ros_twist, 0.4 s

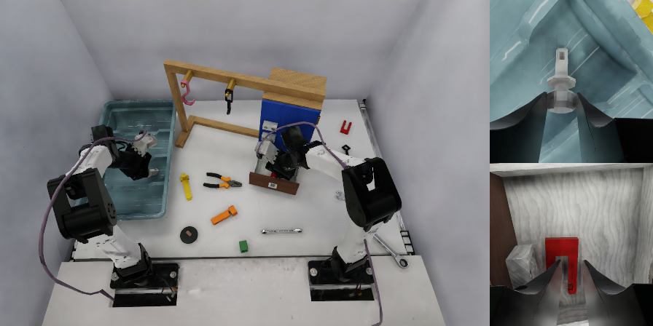R 348 -139 48, 29 42 -86, 93 -35 14, 24. L 347 354 73, 42 -39 -82, -67 -74 1, 33. Camera -167 10 942, 53 -2 -85, -2 -100 1

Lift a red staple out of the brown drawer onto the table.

right_twist: {linear: {x: -0.003, y: -0.001, z: -0.002}, angular: {x: 0.00, y: 0.01, z: 0.00}}
right_gripper: {position: 0.000}
left_twist: {linear: {x: 0.000, y: 0.000, z: 0.000}, angular: {x: 0.00, y: 0.00, z: 0.00}}
left_gripper: {position: 0.000}
